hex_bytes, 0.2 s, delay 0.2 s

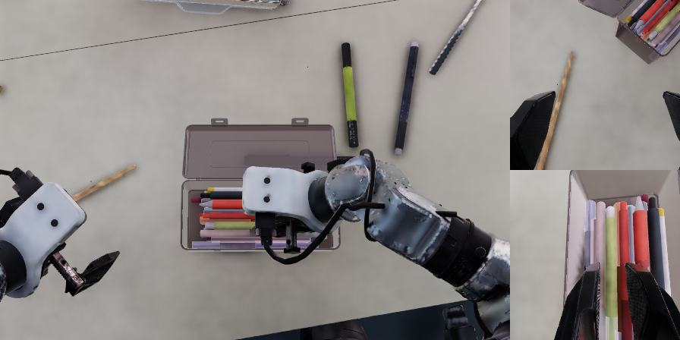R 4 799 108, -66 74 -9, 1 13 99, 18. L -176 721 91, 47 77 43, 68 0 -74, 82. Camera 844, 0 98 21, 100 0 0

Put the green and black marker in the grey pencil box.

7E89546E35D883EA09B1E800800800800800800000
